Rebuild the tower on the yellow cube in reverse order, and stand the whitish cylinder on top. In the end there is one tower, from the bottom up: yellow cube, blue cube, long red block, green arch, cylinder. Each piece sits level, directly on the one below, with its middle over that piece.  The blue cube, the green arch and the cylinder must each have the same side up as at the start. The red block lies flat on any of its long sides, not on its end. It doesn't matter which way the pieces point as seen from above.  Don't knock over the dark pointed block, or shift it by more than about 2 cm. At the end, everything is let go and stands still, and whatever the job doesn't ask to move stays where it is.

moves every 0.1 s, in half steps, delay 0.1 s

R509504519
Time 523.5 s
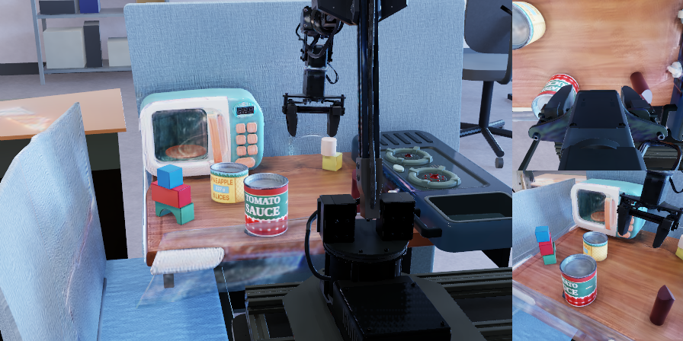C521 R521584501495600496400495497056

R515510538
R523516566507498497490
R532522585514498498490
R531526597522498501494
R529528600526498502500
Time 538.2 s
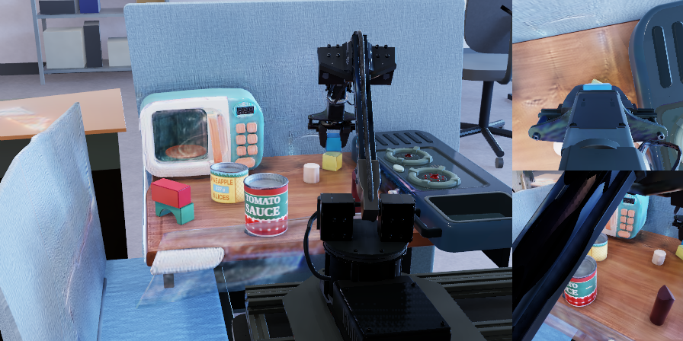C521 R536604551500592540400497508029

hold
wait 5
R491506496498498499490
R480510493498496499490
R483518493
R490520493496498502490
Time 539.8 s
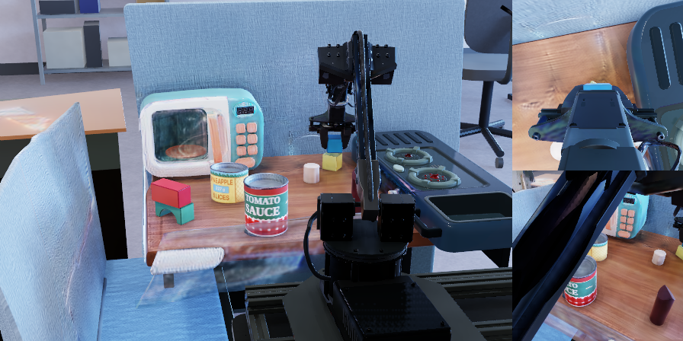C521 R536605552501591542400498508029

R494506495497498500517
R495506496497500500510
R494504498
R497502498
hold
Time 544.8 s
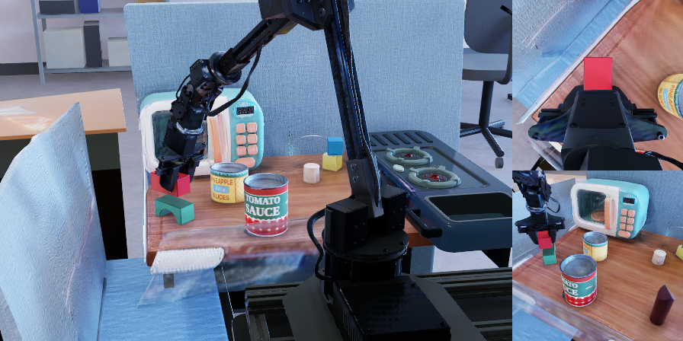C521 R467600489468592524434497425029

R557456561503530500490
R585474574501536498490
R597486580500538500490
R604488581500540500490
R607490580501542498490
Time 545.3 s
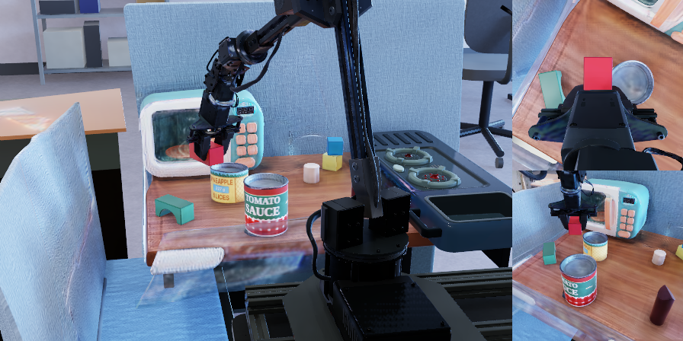C521 R482594505475591533417497444029

R607494578498540499490
R605492576498538499490
R608494576498540499490
R608494576501540498490
R609496574500538497490
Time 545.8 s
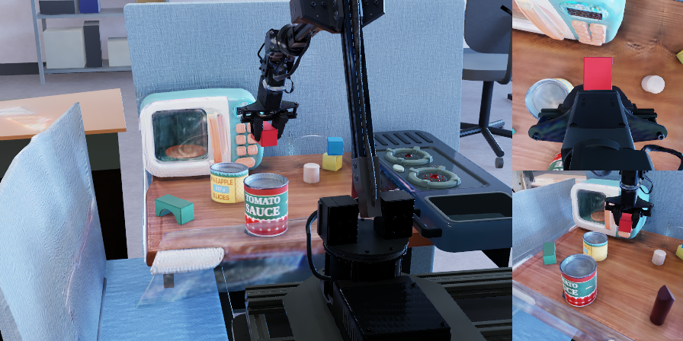C521 R503592523485591538404497471029

R608496573498538499490
R606500569498538499490
R604506568500536497490
R586514552498530499490
R571520539497524498490
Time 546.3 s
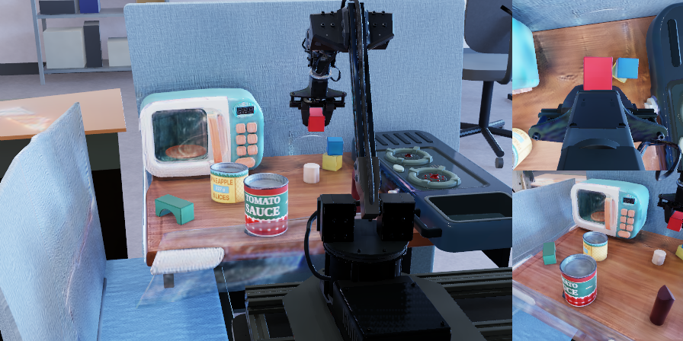C521 R528591544499591542400496504029

R543522526500514497490
R526522519501508498490
R514510508
R508498503
R508492503
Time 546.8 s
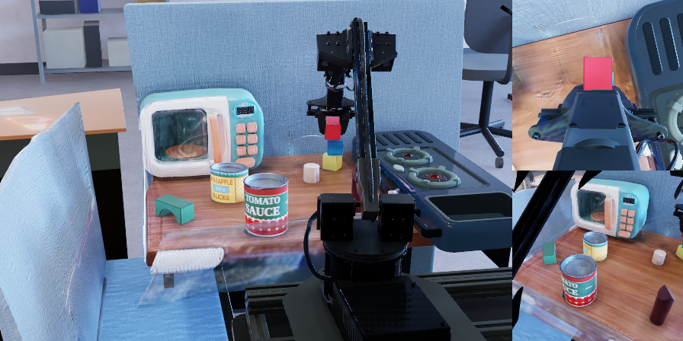C521 R535597549502592540401497513029

R508490503
R508492503
R506492502
R503496500
hold
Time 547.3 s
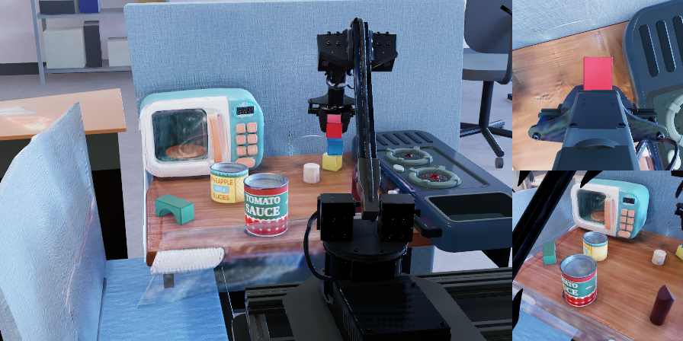C521 R535596549503591541401497514029

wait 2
R502508494
R504518488498496499490
R502510494
R501504498
R500500500503498500507
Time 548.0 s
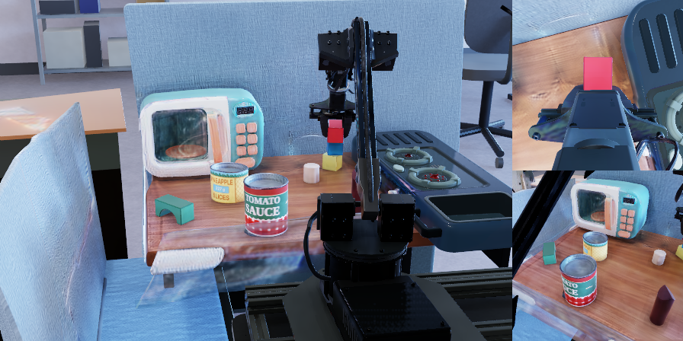C521 R536598548503592540401497514029

hold
hold
R499496502
R502496501
R500496500501498498518
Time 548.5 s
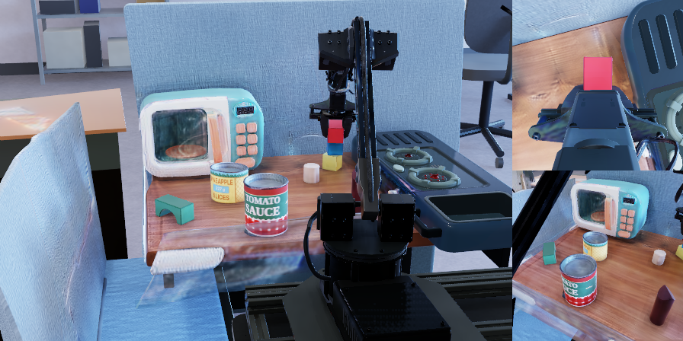C521 R536598548503591541401497514029

R500498500501500498518
R500500500500500500510
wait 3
R498486499
R497468500500500503500
R497456488498494503500
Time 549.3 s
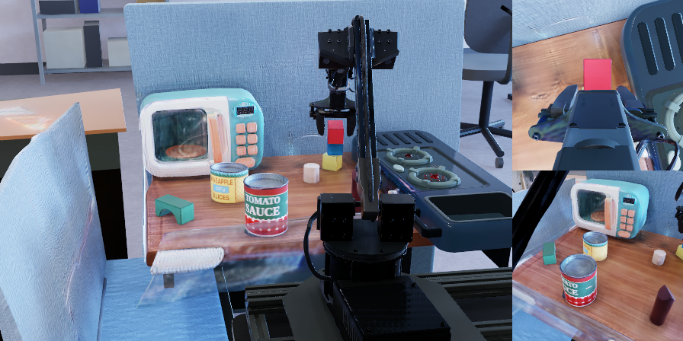C521 R536597548503591541401498514046

R498450476496488502500
R473450466500482503500
R451458459503476502500
R422474441503468502500
R400478430503464502500
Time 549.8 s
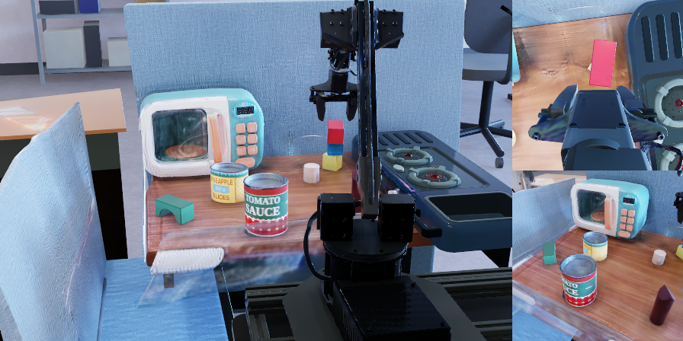C521 R534588539498592540400498500046

R383484420502462501500
R380488423503460502500
R383496423502462504500
R386504422503464502500
R386512419502462501500
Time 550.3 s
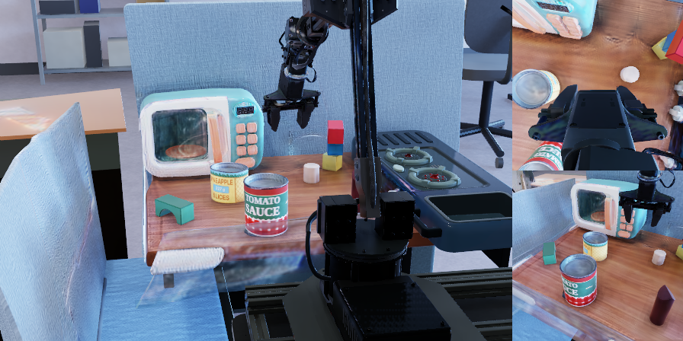C521 R510587520486591538405498469046

R385518417499460502500
R387526418500460503500
R389532417500462503500
R394544418497466500500
R397554418496468499500
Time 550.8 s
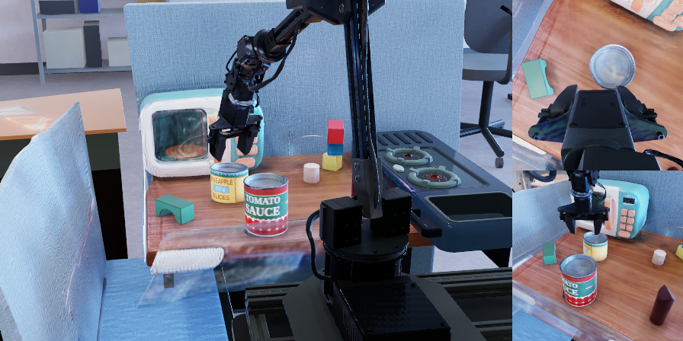C521 R486594500475591533419498442046

R414552431497470500500
R433552442496474499500
R460544463496484499500
R475538477497492500500
R488524486
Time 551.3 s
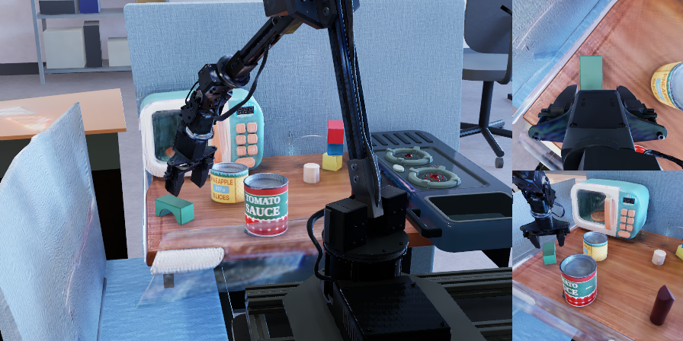C521 R471604489469591528431498428046

R494512488
R493506493
R493506493
R493506493
R492504494
R495504494
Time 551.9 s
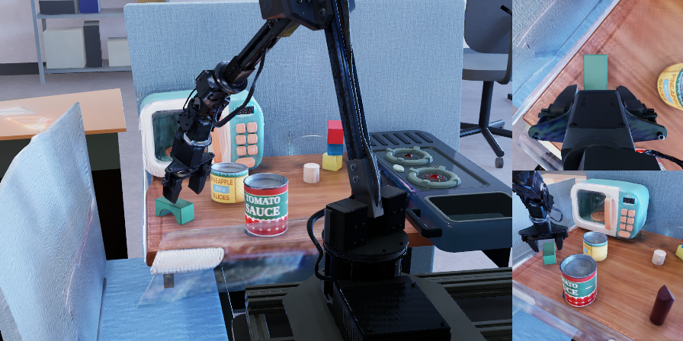C521 R470606488468591527432498427046

R498504496
hold
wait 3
R505516504
R509532509500504497500
R508536506
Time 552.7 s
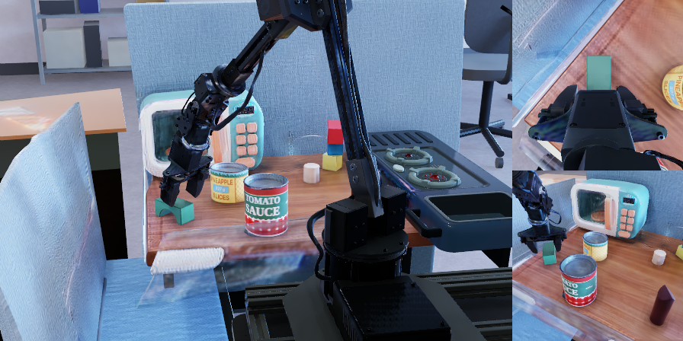C521 R469608487468591527432497427046

R508536503
R506524502500500500493
R506516502500500500493
R505506504500500500476
R503502502500500500479
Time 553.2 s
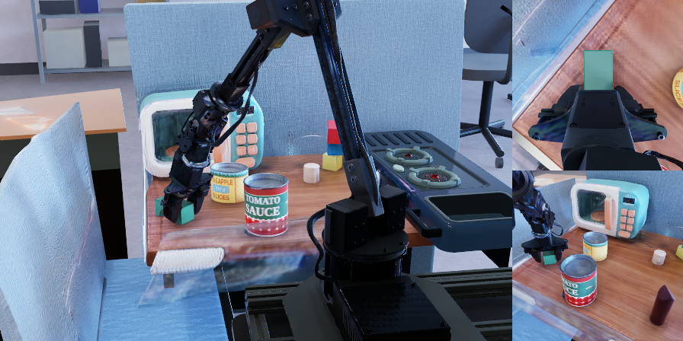C521 R469614487469591526432497427035

R503500502500502500489
R503500502501500498490
R503500502500500500490
R503500502500500500490
R496470505503500500490
R489438505
R491422506503506502490
R496414509505512504490
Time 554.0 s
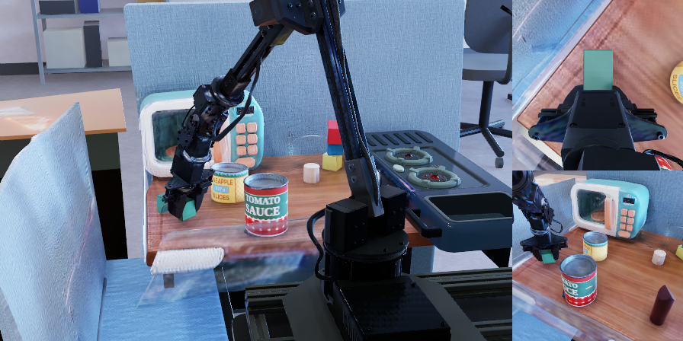C521 R470611486471592525430497429029

R520420530506520502490
R546432548506526502490
R569436565503530502490
R590438580502538504490
R598446586502538501490
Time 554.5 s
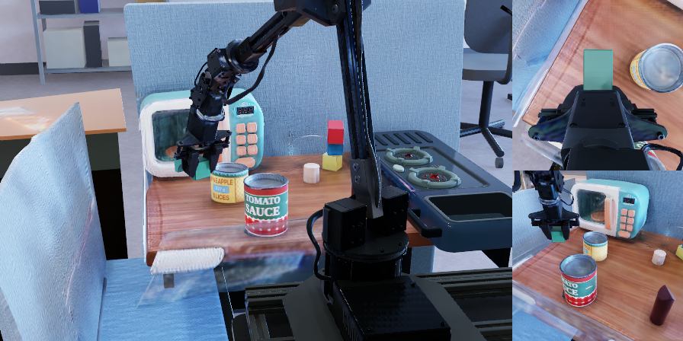C521 R478596495475592531418497442029

R602456584501534498490
R602462584502536501490
R605466584499540502490
R609476584498540499490
R611482583501538498490
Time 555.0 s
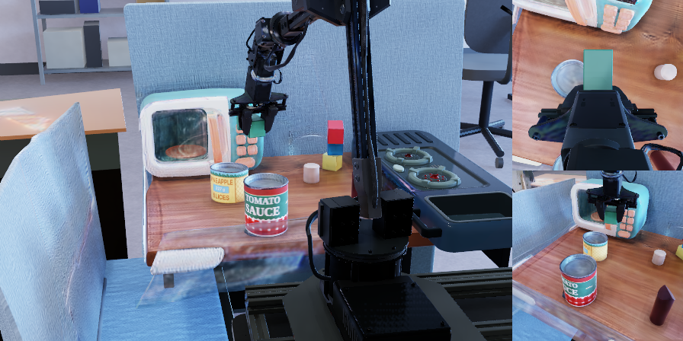C521 R500586516485591538405497469029

R610490580500538497490
R612494581498538499490
R611500578498536499490
R609508574500538497490
R593518560500532497490
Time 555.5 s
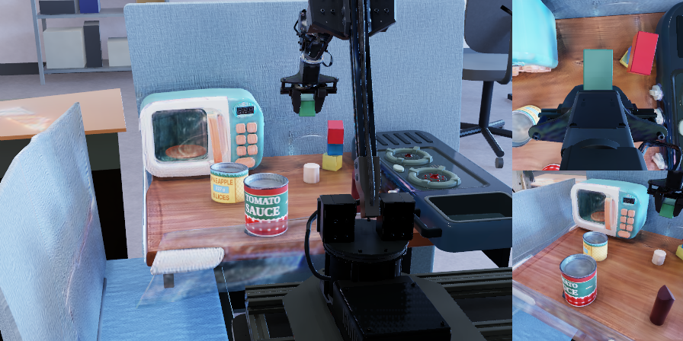C521 R523583537497591541400497499029

R573524546498524499490
R548524530498514499490
R532524521501508498490
R517510510
R511498505
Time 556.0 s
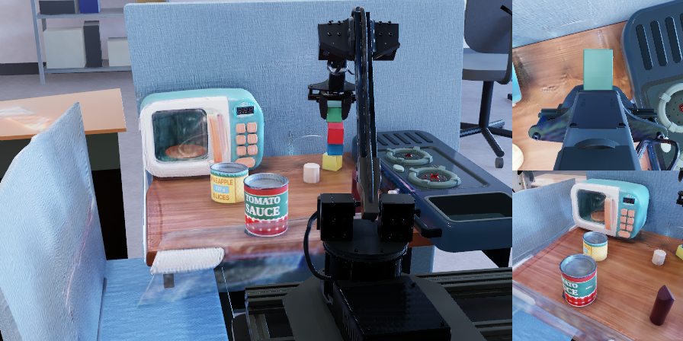C521 R535589546502591540401497513029

R508490503
R509490501
R506492502
R509492501
R506492502
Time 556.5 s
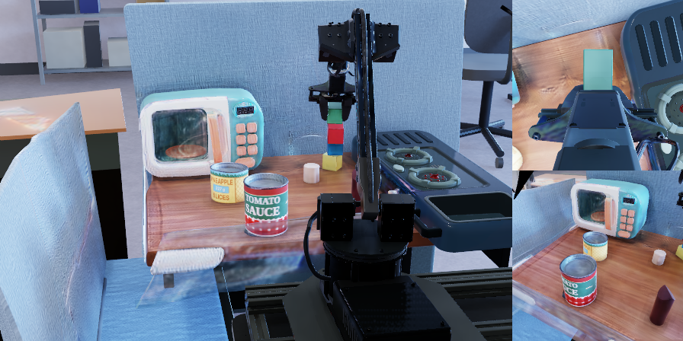C521 R535590547502591541401497513029

R504494501
R504496501
hold
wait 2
R492510494
R484520488498498499490
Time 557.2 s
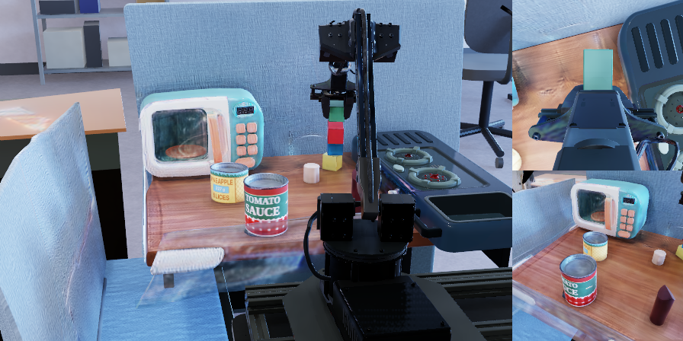C521 R536589547503591542401497514029

R486514492
R490508497
R493502500502498501507
R493500500
R493500500
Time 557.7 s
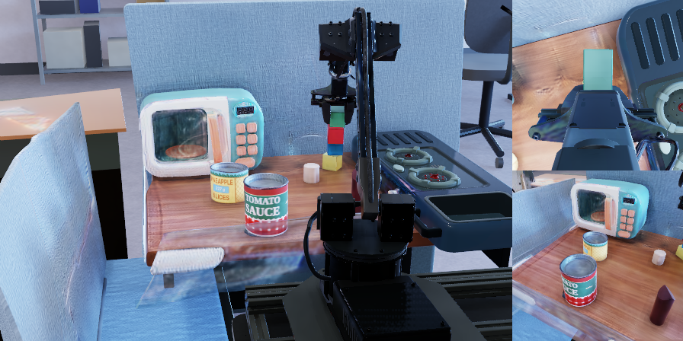C521 R537591546504591541401498515029

R496500499
R493500500
R493500500500498500517
R496498499500498500517
R496500499500498500510
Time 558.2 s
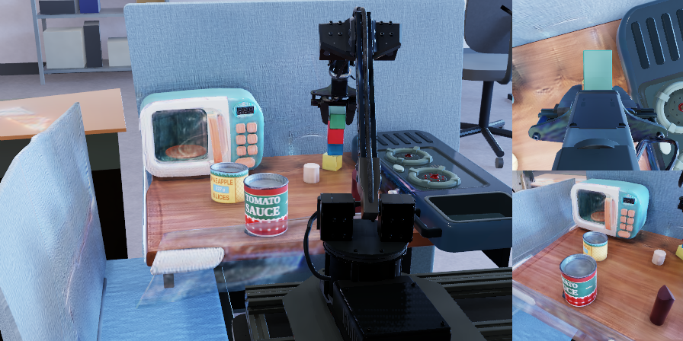C521 R537591546504591541401498515040

hold
hold
hold
hold
R500486500
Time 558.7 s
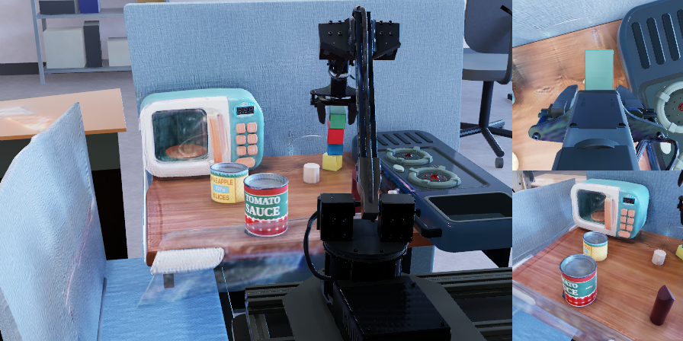C521 R536591546504591541401498514045

R499470502
R501464488500506500500
R503464472500510500500
R491462471508522499500
R481476471512534497500
R463504473515536496500
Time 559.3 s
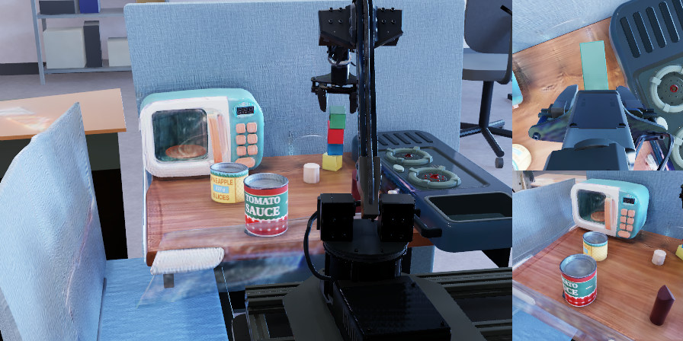C521 R536585543508590542403497524045

R451530472515540496500
R452564470509536494500
R456590473506530492500
R468584479502520494500
R476574485498510496500
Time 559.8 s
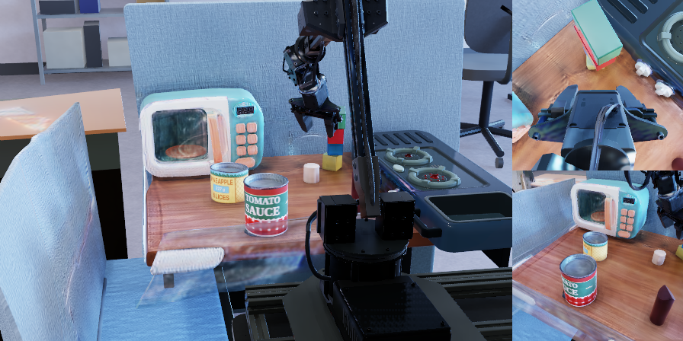C521 R528593538529583548419494559045

R491554491497506498500
R498540496497502498500
R500524497
R502516497
R501510498
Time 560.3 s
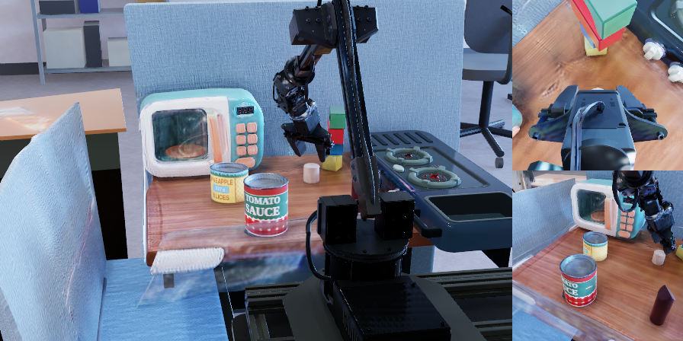C521 R525604537533583546423496563045

R500508500
R501508498
R503508500
R501506498
hold
hold
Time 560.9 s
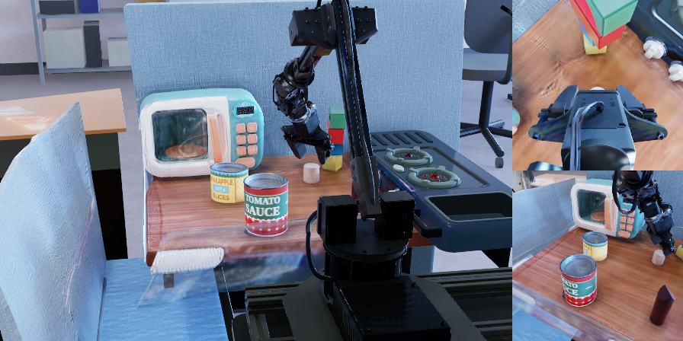C521 R525606537533583545423496563045

hold
R500518500
R500536500
R500542497
R501538498
R500524500500500500494
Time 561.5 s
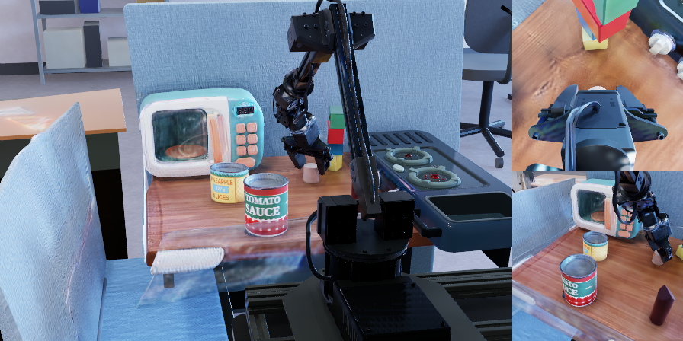C521 R525612537533583545423496563045

R500516500500500500494
R500506500500500500476
R500502500500502500478
R500500500500502500489
R500500500500500500491
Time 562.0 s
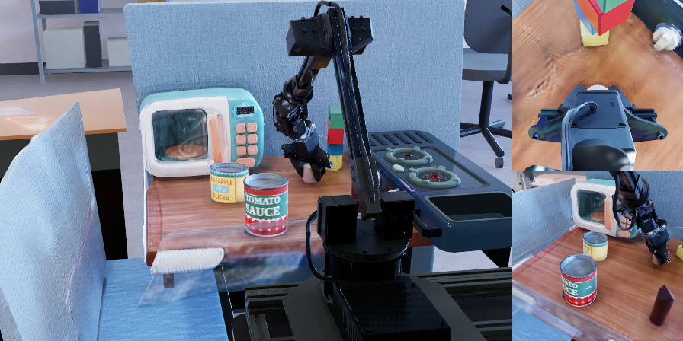C521 R525614537533583545423496564028

R500500500500500500491
R500500500500500500491
R500470503
R500440507502500501490
R505412506
R512388504504498501490
R515370513506490502490
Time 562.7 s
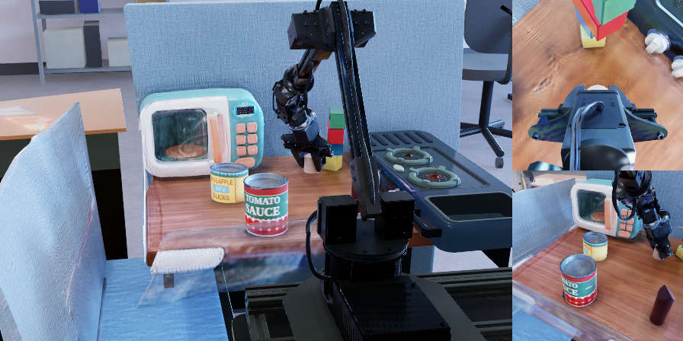C521 R525607536533584543422498562028

R519366519506486502490
R528378533504478501490
R543394543502474501490
R554414549502470504490
R560430553503464502490
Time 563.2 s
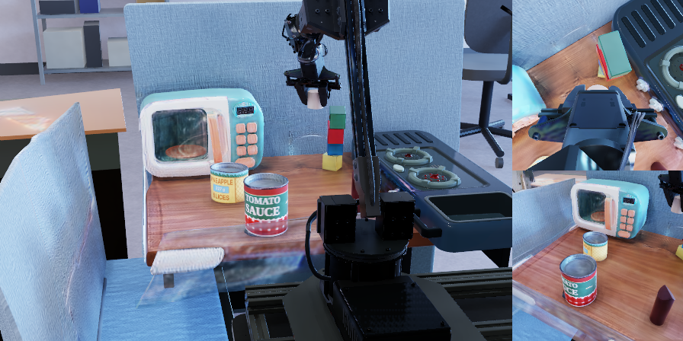C521 R527578542520583552408497540028

R558474547500472503490
R551506539499480502490
R535542523496486502490
R525564513496492502490
R516552505
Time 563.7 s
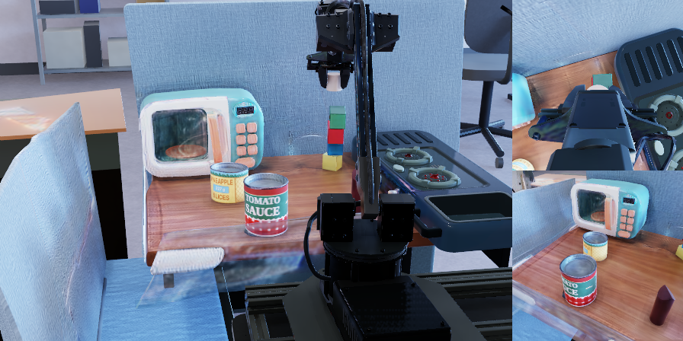C521 R535575551508583555402497518028

R510536500
R510516500
R510502500
R510498500
R510500500
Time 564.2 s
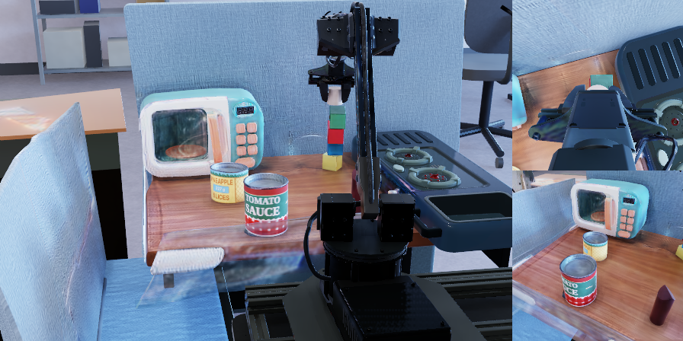C521 R536582552507583555401497516028

R510498500
R510498500
R507496500
hold
hold
hold
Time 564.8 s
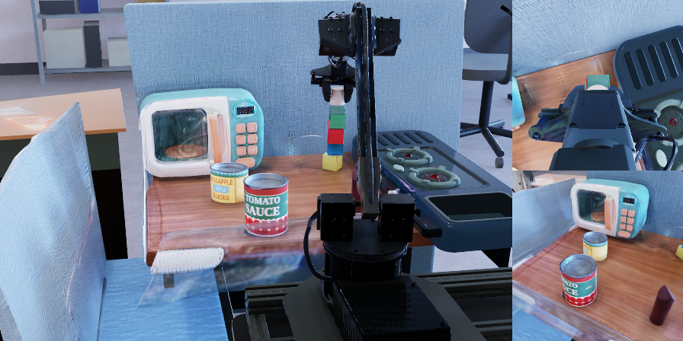C521 R537582552507583555401497517028

hold
R500508500
R499516502
R500516500
R502514501
R502508501500500500507
R500506500
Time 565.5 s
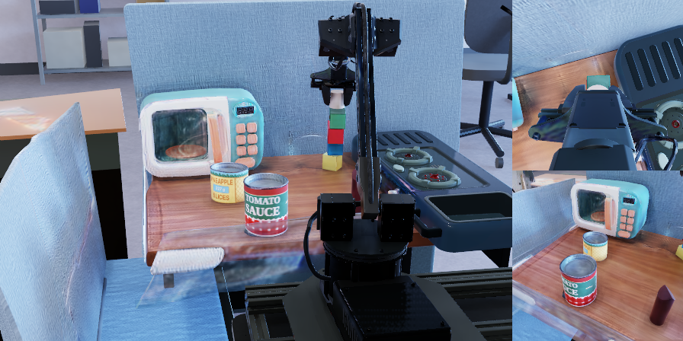C521 R537584552506583556401497516028

R501502498
hold
hold
R502500501500500500519
R500500500500500500519
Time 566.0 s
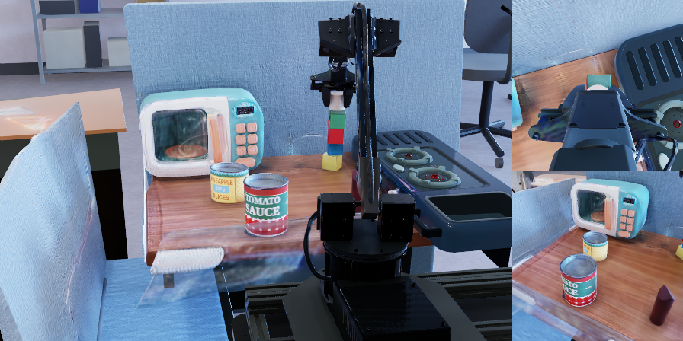C521 R537584552506583556401497516028

R500500500500500500511
hold
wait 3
R500486493
R499472484
R492456470
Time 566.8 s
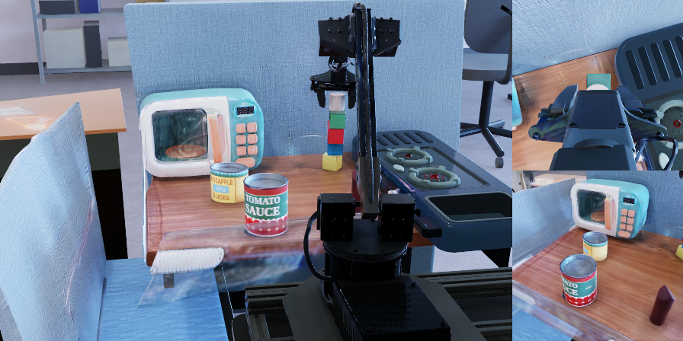C521 R537585552506583555401497516046

R486440458
R488440449504500498500
R490446446
R491462454
R496472468
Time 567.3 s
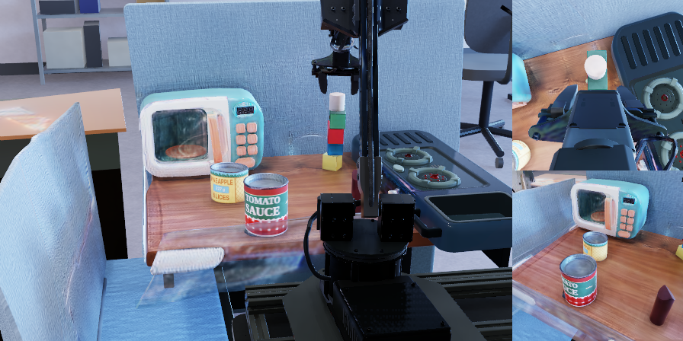C521 R536574540506583555401496516046

R497484480
R497490493
R498492499
R498496499
R498496499
R498494499
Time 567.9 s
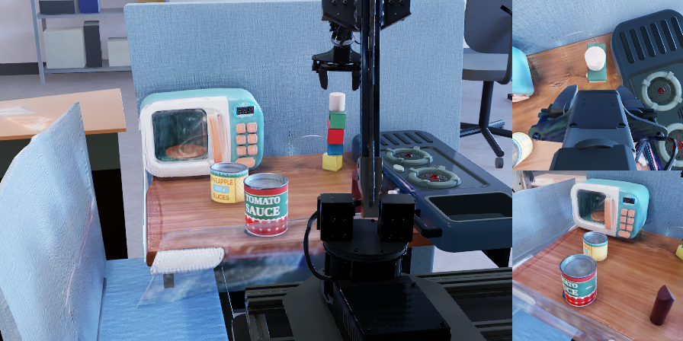C521 R536572537506583555401496516046

R497494500
hold
hold
hold
hold
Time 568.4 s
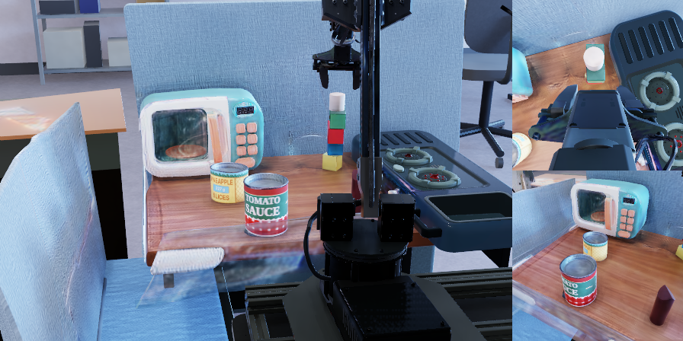C521 R536572537507583556401497517046

hold
hold
hold
hold
hold
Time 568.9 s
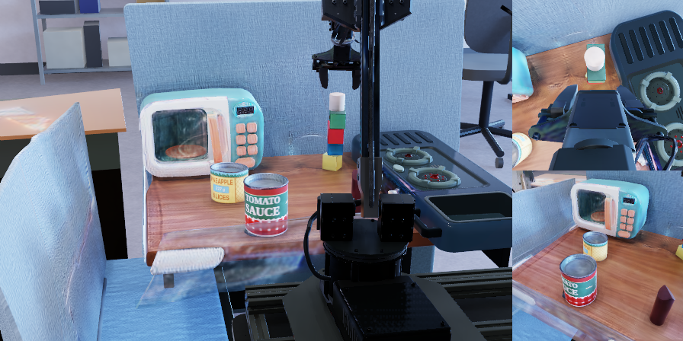C521 R536572537507583556401497517046

hold
hold
hold
hold
hold
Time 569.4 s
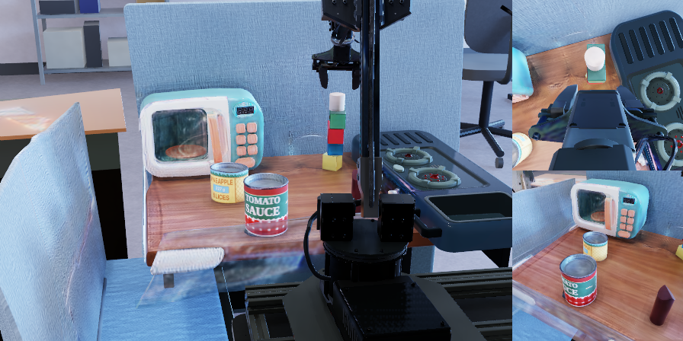C521 R536572537507583556401497517046

done
